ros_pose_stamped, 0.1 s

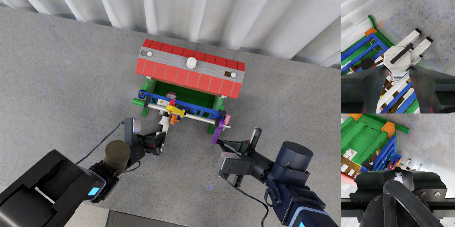R 386 -158 132, 41 67 -61, -87 8 -49, 13. L 389 28 54, 66 -57 -48, 6 69 -72, 32. Camera 311 -16 768, 21 3 -98, 18 -98 1
right_pose: {position: {x: 0.3861, y: -0.1581, z: 0.1316}, orientation: {x: -0.673, y: 0.595, z: 0.076, w: 0.434}}
right_gripper: {position: 0.0130}
left_pose: {position: {x: 0.3887, y: 0.0283, z: 0.0539}, orientation: {x: -0.114, y: 0.854, z: -0.378, w: 0.339}}
left_gripper: {position: 0.0321}

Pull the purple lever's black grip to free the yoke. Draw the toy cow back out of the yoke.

right_pose: {position: {x: 0.3802, y: -0.1563, z: 0.1445}, orientation: {x: -0.673, y: 0.592, z: 0.079, w: 0.436}}
right_gripper: {position: 0.0000}
left_gripper: {position: 0.0000}
